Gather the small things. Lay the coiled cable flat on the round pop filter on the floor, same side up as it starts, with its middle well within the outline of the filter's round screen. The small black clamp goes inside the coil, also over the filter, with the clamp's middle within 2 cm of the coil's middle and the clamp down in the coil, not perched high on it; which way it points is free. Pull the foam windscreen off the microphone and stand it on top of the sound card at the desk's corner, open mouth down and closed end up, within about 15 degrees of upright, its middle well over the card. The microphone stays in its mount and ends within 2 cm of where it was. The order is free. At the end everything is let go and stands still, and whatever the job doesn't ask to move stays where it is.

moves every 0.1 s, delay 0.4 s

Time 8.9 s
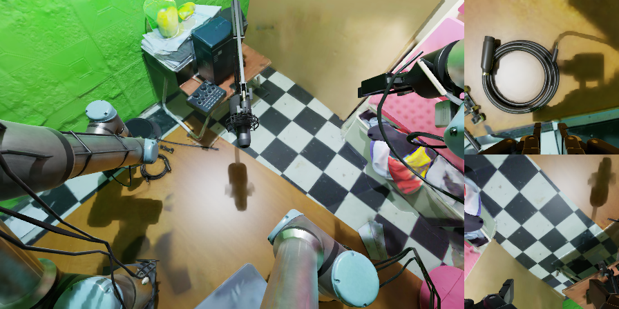C564 R588589339497587549400501491087 L406712352495600501419497441027

L503538493
L501527496
L501518498
L500511498
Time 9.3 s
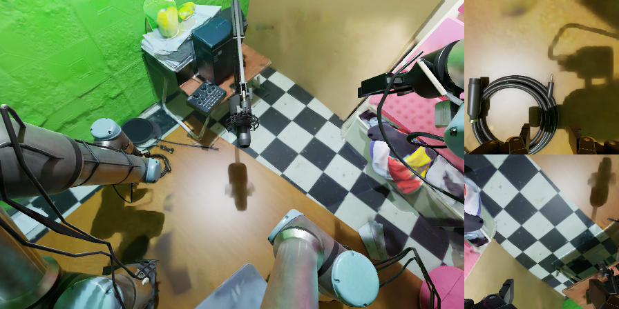C564 R588589339497587549400501491087 L412720342500600501415500448048

L500506499
L500504499
L500502499
hold
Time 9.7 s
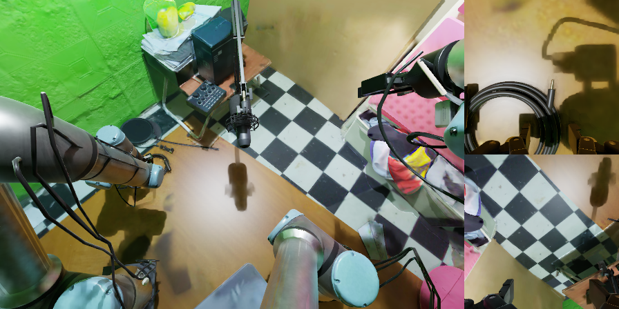C564 R588589339497587549400501491087 L412727340501600500414501448048

hold
hold
hold
hold
